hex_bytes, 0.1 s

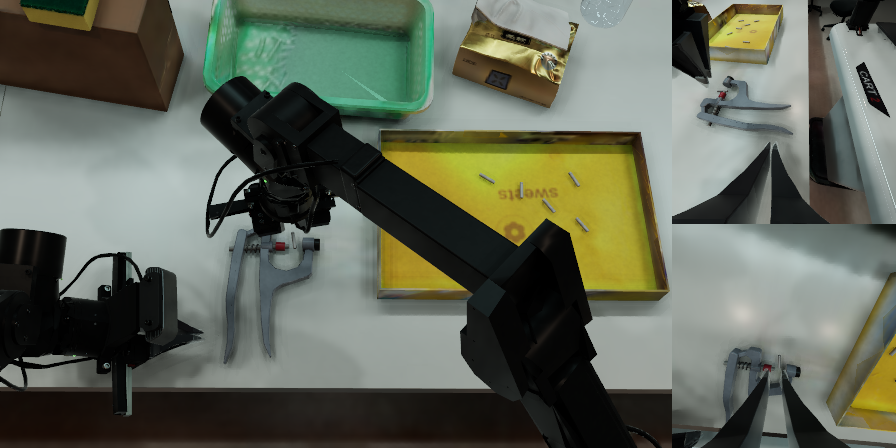R -38 803 341, -2 100 9, 98 1 19, 13. L -142 810 211, 82 57 8, 9 1 -100, 0. Camera 850, 2 92 39, 100 -2 0

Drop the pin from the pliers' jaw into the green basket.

800800800800800800DC9800800800800800800FFF
